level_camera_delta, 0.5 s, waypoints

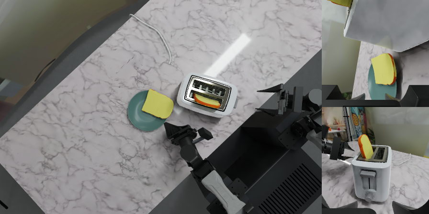R 383 1177 95, -98 14 11, 11 0 99, 68. L 17 1218 -10, -34 42 84, 46 85 -24, 40. Camera 1320, -1 100 6, 100 1 0

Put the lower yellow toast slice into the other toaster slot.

R500500500500500500501 L502517498497508505501
